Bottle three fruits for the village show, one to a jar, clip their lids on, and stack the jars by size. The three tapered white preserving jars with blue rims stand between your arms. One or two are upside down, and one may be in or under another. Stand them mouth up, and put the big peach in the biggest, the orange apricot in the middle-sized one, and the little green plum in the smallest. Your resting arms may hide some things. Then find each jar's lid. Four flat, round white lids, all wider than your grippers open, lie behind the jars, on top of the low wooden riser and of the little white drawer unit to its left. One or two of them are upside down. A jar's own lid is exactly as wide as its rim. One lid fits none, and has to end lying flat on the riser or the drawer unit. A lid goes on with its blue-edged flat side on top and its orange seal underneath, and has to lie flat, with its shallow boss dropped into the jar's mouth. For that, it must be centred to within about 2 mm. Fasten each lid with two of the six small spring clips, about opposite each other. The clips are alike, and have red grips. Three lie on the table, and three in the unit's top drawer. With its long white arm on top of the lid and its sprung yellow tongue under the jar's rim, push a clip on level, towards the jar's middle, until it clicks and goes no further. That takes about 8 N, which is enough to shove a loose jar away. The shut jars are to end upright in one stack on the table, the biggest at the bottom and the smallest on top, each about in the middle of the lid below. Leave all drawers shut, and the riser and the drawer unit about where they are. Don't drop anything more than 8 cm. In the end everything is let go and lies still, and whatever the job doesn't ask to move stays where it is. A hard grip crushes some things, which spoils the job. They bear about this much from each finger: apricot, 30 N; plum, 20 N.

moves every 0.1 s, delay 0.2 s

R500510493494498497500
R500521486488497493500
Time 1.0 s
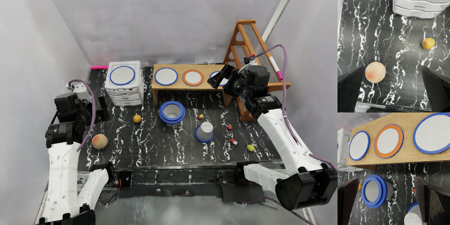C560 R549644371468538587583555507090 L417656340490563577598495517091

R499537472477493486500
R499547462469490480500
R496546458467486477500
R498545457467485475500
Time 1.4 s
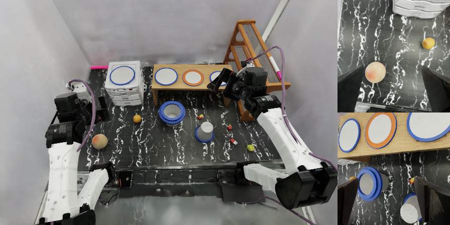C560 R549651367468551580586551502090 L417656340490563577598495517091

R500545458468484474500
R501543458469483473500
R501542460469482472500
R500540460470480472500
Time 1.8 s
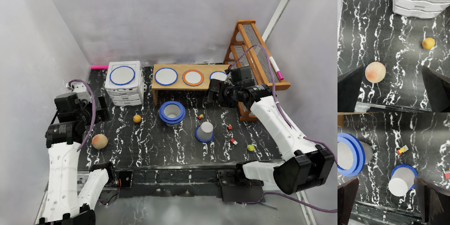C560 R546665356471580553594533502090 L417656340490563577598495517091

R499538464472480474500
R498536466473480476500
R499527474479484481500
R500519481485487485500
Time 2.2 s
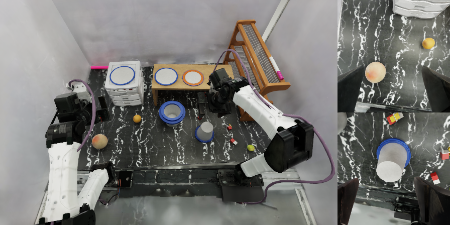C560 R543679346485596521598513514090 L417656340490563577598495517091

R503507488492492490500
R505498494497495493500
R505494497499497495500
R504494499499497496500
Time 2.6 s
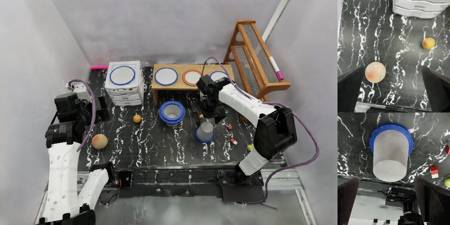C560 R541687341495600505597504523090 L417656340490563577598495517091

R504495498499497496500
R504495498499498497500
R503497498499498497500
R503498497
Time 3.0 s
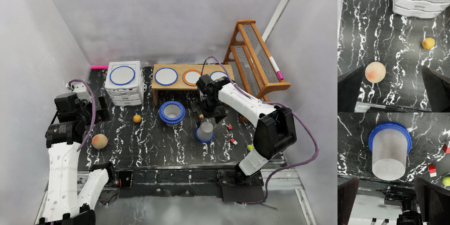C560 R542686341496600505597503524090 L417656340490563577598495517091

R501499498
R500500499
hold
hold
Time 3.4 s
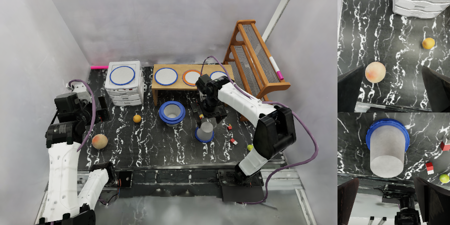C560 R542685340498600504597501526090 L417656340490563577598495517091

hold
R499504502
R498507504502500501500
R497516506503500502500
R497524507504500502500
R498532504502500501500
R500534501
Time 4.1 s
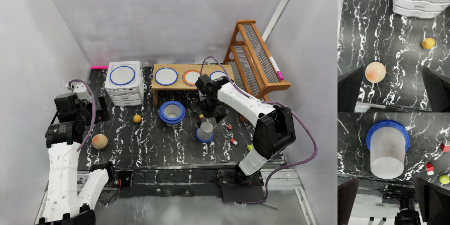C560 R542686341498600504597501526090 L417656340490563577598495517091

R501531500500501500500
R502527498499501500500
R501519498
R501514499
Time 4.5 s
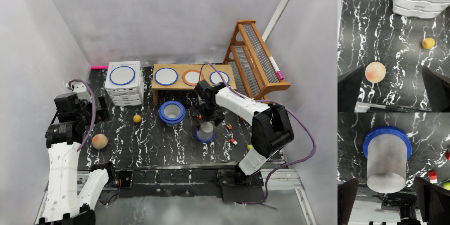C560 R542695340499600504597500526090 L417656340490563577598495517091

R501509499
R501507499
R501507498500500500460
R502507497500500500460
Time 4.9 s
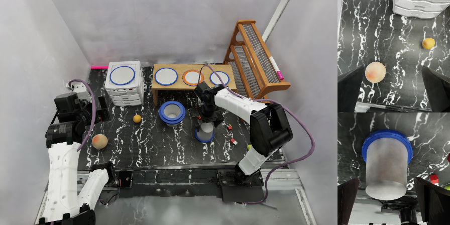C560 R542697340498600504597500526090 L417656340490563577598495517091

R502506497499500500460
R502505498500500500460
R502505498500500500460
R502505498500500500460
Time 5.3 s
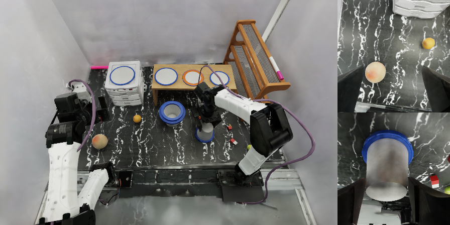C560 R542697340498600504597501526067 L417656340490563577598495517091

R501505498
R501505498
R502505498
R502505498
R502503497
R502502496499500499490
R502490496
R502478496
R496466495501499506490 L510498500504506496460
R490454496504498512490 L519495501508511493460
R475448502514496526490 L540489498517523485469
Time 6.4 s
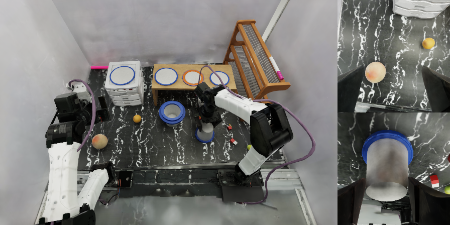C560 R542697340499600503597500526067 L417656340490563577598495517085

R463444506521494538490 L555483497525532479500
R459446505525491543490 L561479493530537477500
R460451503525490544490 L563475489532540478500
R461454502525487542490 L559473488532539481500
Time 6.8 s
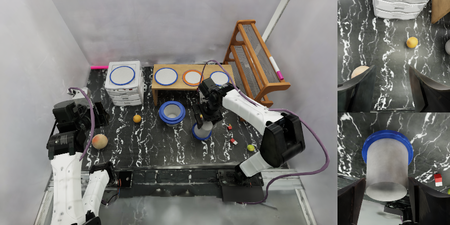C560 R538686339480597514594515530067 L425655337510553584598481501049

R461453503527485541490 L555473487531539483500
R461449504529483541490 L553472486530538485500
R461444504532481541490 L551470485530538487500
R462441503534479540490 L551469483529538490500
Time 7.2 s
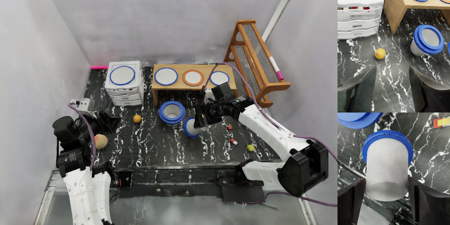C560 R530678337448580529582538543067 L439653334544524587588468465049

R463438501536477538490 L550469480529538493500
R465436499538475536490 L550470476531539497500
R466434498540474534490 L547473474534538500500
R468433496543473532490 L546480476530538501500
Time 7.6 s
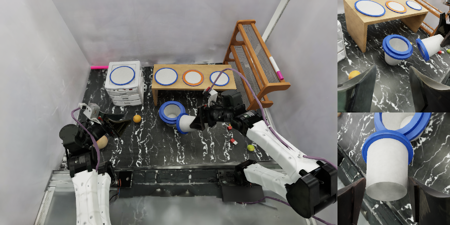C560 R524671335426557536565547560067 L451649331568501573570469436049

R471432493545473531490 L545488477526538501500
R473433489546472529490 L546493478521538502500
R474435485546472526490 L544495479518536503500
R475445485541473522490 L535493482516528503500
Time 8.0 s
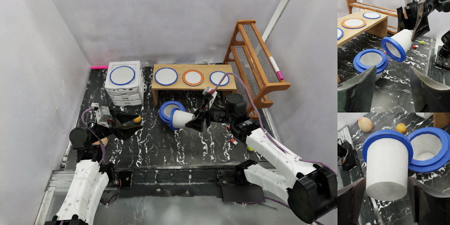C560 R515661335407521530536538585067 L468646324593486534533487406049

R477454484536475518490 L526489486514521502500
R481465485528479514490 L513487493512511500500
R486473487522484511490 L505490497509506500500
R493476490517489508490 L502493499506502500500
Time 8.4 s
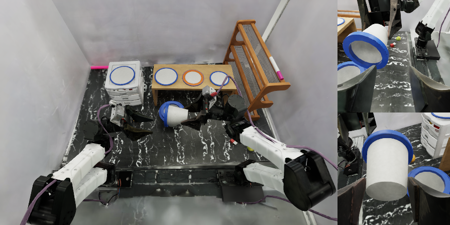C560 R508653334401498512512516598067 L479647319599486504504495400049

R496478491513493506490 L501494500504502500500
R499480492510495505490 L501494501
R499483493508496504490 L501495501
R499484494507497504490 L501496501
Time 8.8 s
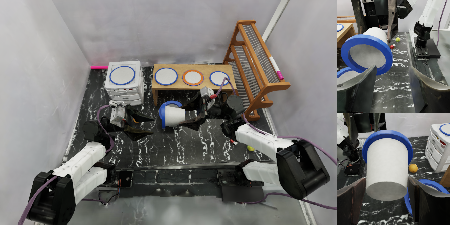C560 R505650333400493503502506600067 L479646319599486501501500400049

R499486495506497503490
R499487496505498503490
R500490497503498502490
R500491499
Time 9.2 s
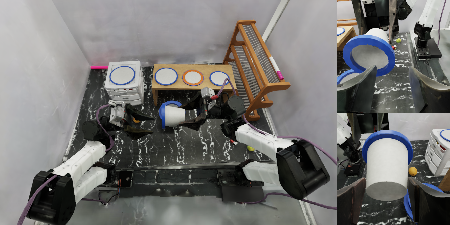C560 R505649332400491501500502600067 L480644319599486500500503400049

R500493500
R500495501
R500495501
R500496502
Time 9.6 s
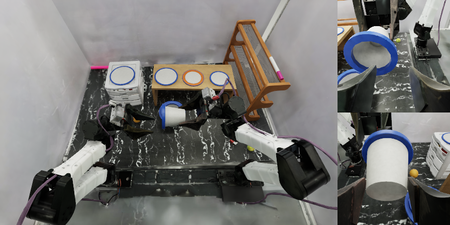C560 R505647331401490499499501600067 L480645319599486500500502400049

R500497501
hold
hold
hold
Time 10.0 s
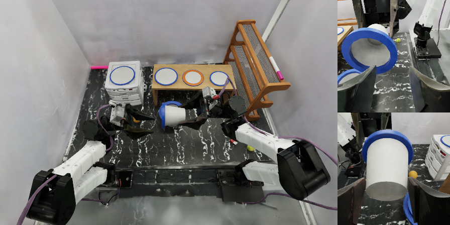C560 R505646331401489498499499600067 L480645319599486499500502400049

R500502501
R500502501
R500502501
R500502501
R500502501
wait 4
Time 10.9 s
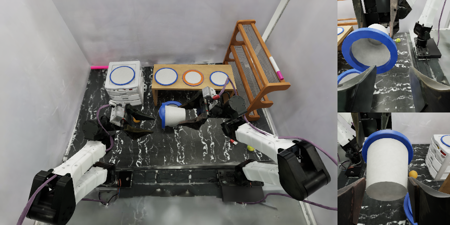C560 R505646331401489498498499600067 L480645319599486499500502400049

L504503503499498500500
R500500500 L508505505
L516505507500496499500
L521502510503493498500
L525499507504494498500
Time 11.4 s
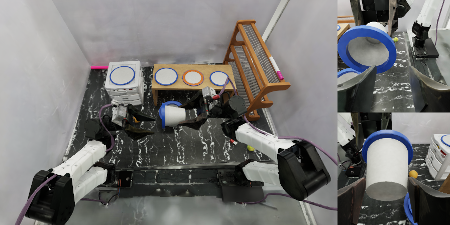C560 R505646331401489498498500600067 L481646319599487498498499400049

L526499506504495499500
L521498505504496499500
L517499505504497499500
L509499507504496499500
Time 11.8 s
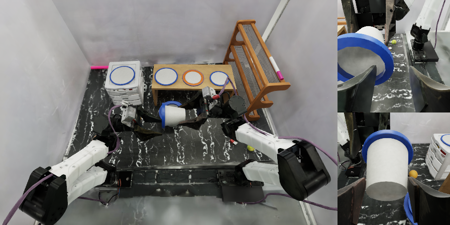C560 R505646331401489499499500600067 L489646317599486497497498400049

L504499507503496499500
L500498507503496499460
L499496504504497499460
L500496504504498499463
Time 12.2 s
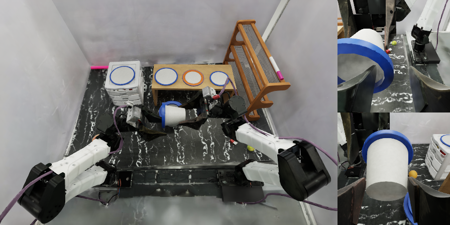C560 R505646331401489499499500600067 L493647318599486498497498400043

R500500502 L500497499503500499483
L500498499502501499484
L500497499502501499484
R500500501502500500520 L500497498
